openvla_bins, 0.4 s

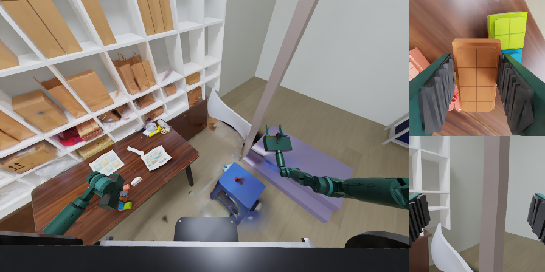R 463 -61 886, 0 -94 35, 100 0 -2, 80. L -479 361 769, -9 64 76, 7 77 -64, 32. Base. Camera 891, -1 -64 -77

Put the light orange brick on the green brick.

128 128 128 128 128 128 255 141 148 116 128 114 111 84 128 128 128
